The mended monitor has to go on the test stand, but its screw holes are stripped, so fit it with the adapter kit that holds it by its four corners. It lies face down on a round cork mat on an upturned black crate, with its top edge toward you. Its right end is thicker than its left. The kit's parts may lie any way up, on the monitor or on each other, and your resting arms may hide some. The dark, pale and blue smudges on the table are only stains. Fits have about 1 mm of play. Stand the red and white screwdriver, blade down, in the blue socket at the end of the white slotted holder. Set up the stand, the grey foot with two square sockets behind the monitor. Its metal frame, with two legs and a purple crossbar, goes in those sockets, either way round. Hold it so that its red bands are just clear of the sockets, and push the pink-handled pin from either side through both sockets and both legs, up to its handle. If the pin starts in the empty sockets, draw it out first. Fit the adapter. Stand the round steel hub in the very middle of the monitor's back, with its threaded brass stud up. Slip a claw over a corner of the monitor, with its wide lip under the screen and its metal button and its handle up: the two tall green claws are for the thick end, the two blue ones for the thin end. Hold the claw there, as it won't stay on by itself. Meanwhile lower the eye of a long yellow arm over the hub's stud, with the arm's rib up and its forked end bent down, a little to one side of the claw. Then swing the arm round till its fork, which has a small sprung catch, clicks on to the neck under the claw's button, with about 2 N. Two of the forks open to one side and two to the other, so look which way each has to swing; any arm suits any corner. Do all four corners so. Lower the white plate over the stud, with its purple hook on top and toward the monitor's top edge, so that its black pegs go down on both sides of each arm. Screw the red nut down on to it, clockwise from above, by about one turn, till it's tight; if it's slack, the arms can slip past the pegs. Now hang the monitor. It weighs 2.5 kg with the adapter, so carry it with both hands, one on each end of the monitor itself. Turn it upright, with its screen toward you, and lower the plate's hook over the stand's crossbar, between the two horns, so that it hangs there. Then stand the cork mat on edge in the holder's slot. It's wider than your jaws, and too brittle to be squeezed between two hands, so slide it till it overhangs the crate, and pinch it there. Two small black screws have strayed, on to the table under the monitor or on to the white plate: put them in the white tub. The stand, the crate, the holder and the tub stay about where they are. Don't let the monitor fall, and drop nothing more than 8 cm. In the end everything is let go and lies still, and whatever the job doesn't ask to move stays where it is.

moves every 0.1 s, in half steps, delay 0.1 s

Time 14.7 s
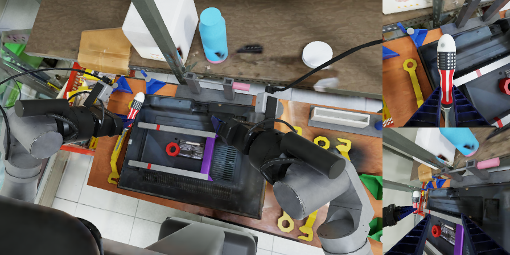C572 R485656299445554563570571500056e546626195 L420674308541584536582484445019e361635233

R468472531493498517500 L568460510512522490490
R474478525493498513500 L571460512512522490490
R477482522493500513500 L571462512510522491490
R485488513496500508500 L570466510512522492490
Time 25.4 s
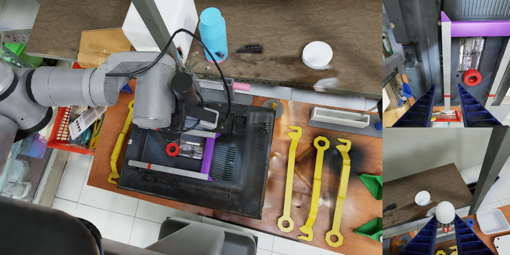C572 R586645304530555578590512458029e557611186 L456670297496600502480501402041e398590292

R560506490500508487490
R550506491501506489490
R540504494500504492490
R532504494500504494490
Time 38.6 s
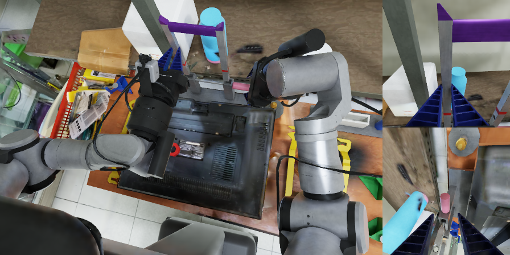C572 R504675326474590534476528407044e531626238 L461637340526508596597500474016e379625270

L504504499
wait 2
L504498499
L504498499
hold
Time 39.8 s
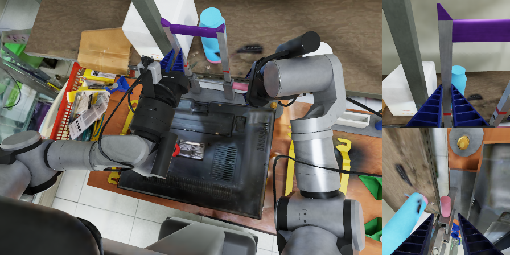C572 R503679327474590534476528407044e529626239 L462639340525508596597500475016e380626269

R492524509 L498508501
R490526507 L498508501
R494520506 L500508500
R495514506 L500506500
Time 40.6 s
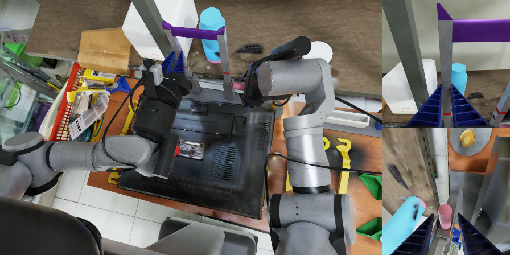C572 R501686330474590534476528407044e526626241 L462642341525508597597500475016e380626268

L500506500
L500510500
L500510500
L498504501
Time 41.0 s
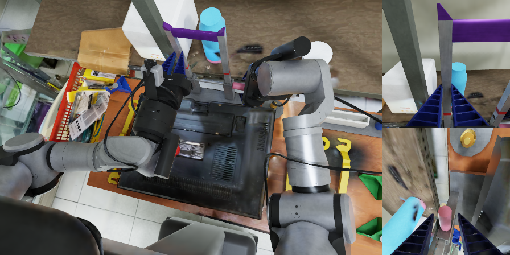C572 R501687330474590534476528407044e526626241 L462643341525508597597500475016e380627268

Re508496500
Re508496500
hold
hold
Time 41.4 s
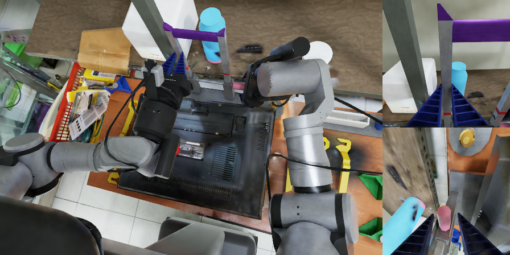C572 R501687330474590534476528407044e527626241 L462644341525508597597500475016e380627268

hold
R501500502501500502495
R501500502501500502495
R503502501498502501495
R503500501498500501495
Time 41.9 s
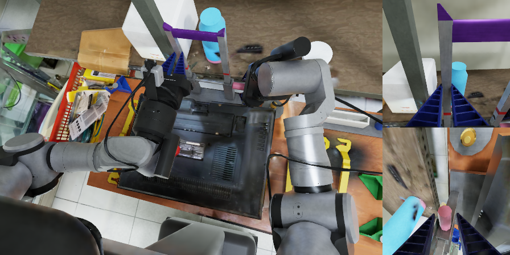C572 R501687330473590534476528407040e527626241 L462644341525508597597500475016e380627268

R502502499500500500495
R502502499500500500495
R499502498500500500495
R500500500500500500495
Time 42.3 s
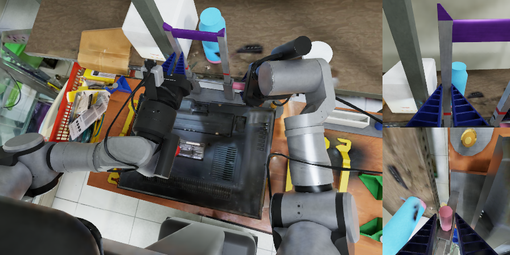C572 R501687330473590534476528407034e527626241 L462644341525508597597500475016e380627268

R500500500500500500495
R500500500500500500495
R510500497500500500495
R519500494500500500495
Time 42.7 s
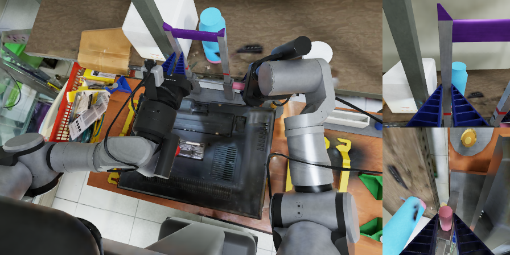C572 R501687330473590534476528407027e528626241 L462644341525508597597500475016e380627268

R525502494500500500495
R524500495500500500495
R525500494500502500495
R525500492500502500495
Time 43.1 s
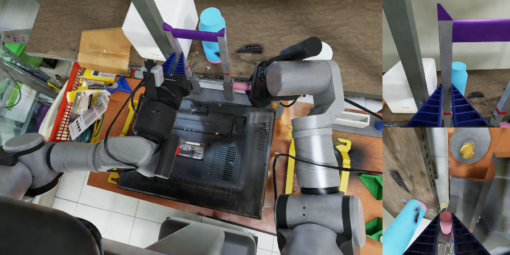C572 R506687329473590534476528407022e529625240 L462644341525508597597500475016e380627268

R515500495500500500495
R513500496500500500495
R515500495500500500508
R518500497
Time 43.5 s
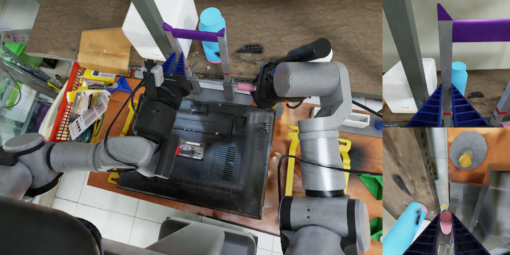C572 R509687328474590534476528407021e531625239 L462644341525508597597500475016e380627268

R510500497
R508500498
R510500497
R513500496
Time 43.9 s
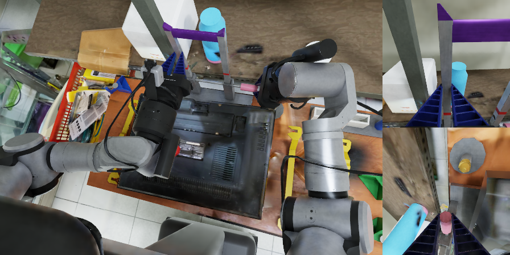C572 R511687328474590534476528407022e532625238 L462644341525508597597500475016e380627268

R513500496
R510500497
R504500499
hold
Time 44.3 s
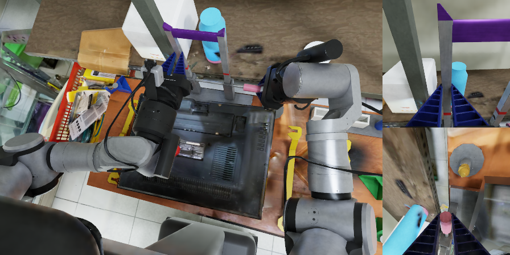C572 R513687327474590534476528407022e533625238 L462644341525508597597500475016e380627268

hold
hold
R500500500500500500514
R500500500500500500509
hold
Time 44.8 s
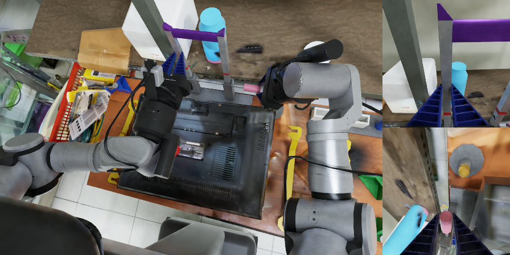C572 R513687327474590534476528407029e533625238 L462644341525508597597500475016e380627268

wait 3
R494500502
R489500504
R485500505
R489498504
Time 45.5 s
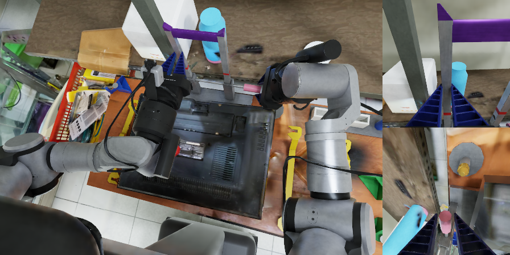C572 R512687327474590534476528407031e532625238 L462644341525508597597500475016e380627268

R491498505
R489498505
R485498507
R487498506
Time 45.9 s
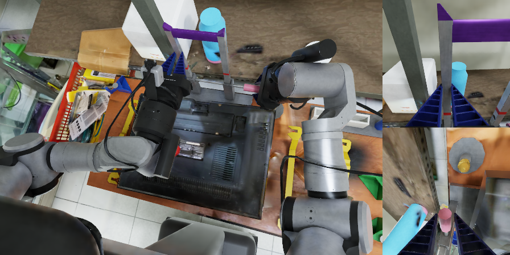C572 R510687328474590534476528407031e532625239 L462644341525508597597500475016e380627268

R491498505
R497498503
hold
R497498503
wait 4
R500500500500500500469
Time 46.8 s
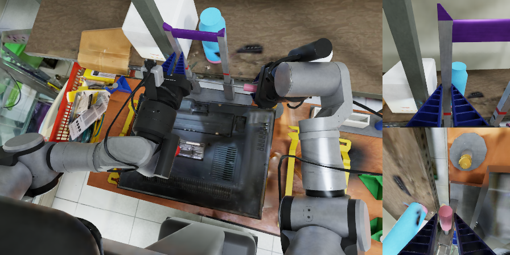C572 R509687328474590534476528407031e531625239 L462644341525508597597500475016e380627268

R500500500500500500469
R500500500500500500480
R500500500500500500480
R500500500500500500480
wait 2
R513500496
R529500491
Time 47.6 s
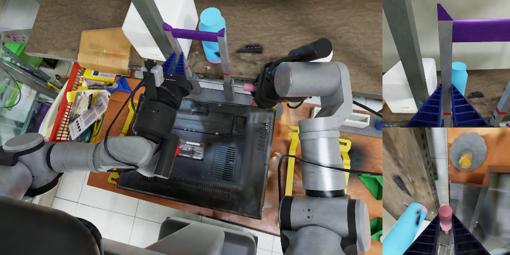C572 R509687328474590534476528407021e531625239 L462644341525508597597500475016e380627268

R545502488
R550502486
R558502484
R561502481
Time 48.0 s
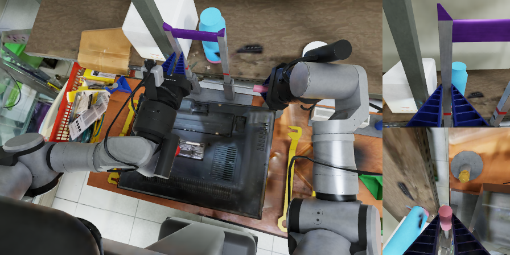C572 R517686326473590534477529407021e535624237 L462644341525508597597500475016e380627268

R563502480
R562502483
R538502488
R532502490
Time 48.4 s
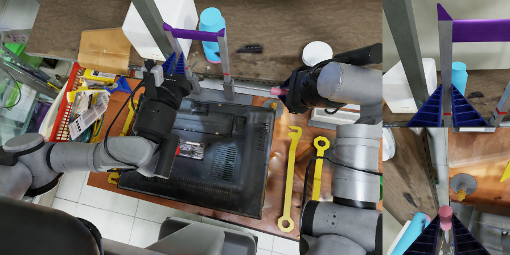C572 R529687323474590534477528407021e539622235 L462644341525508597597500475016e380627268

R534502489
R540502488
R525500492
R521500493
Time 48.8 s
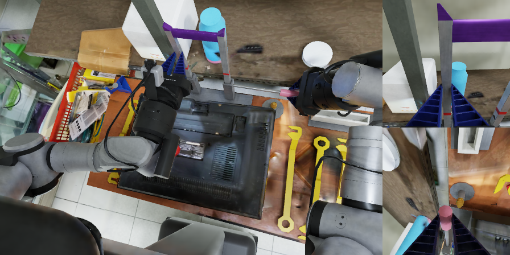C572 R535687322474590534476528407021e542621235 L462644341525508597597500475016e380627268

R519500494
R519500494
R515500495
R513498496
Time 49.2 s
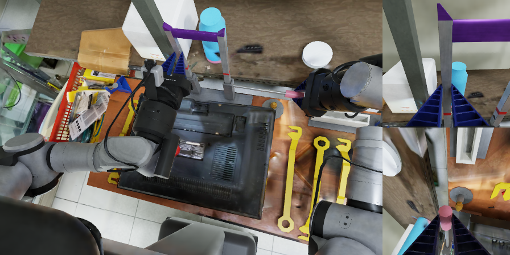C572 R538687320474590534476528407021e543620234 L462644341525508597597500475016e380627268

R513498496
R514498498
R514498498
R508498500
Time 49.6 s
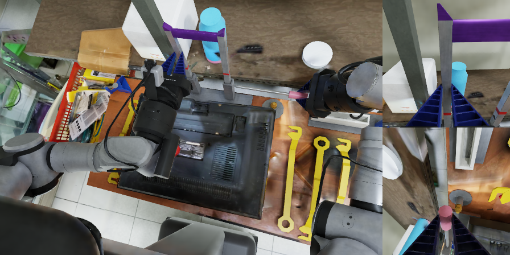C572 R541687320474590534476528407021e543619234 L462644341525508597597500475016e380627268

hold
hold
hold
L500518500
L500536500
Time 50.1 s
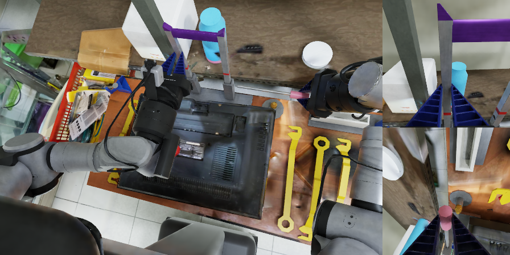C572 R541687320474590534476528407021e544619234 L462644341525508597597500475016e380627268

L501546497
L501538497
L502532499
L502520499
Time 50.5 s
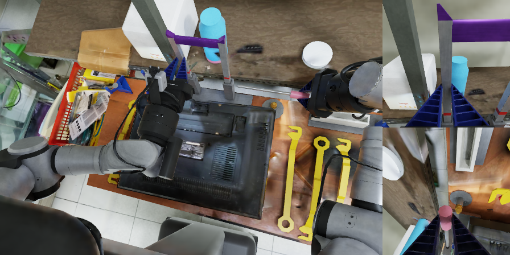C572 R541687320474590534476528407021e544619234 L462651341525508597597500475016e381628266

L502516499
L502516499
L501518497
L501518497
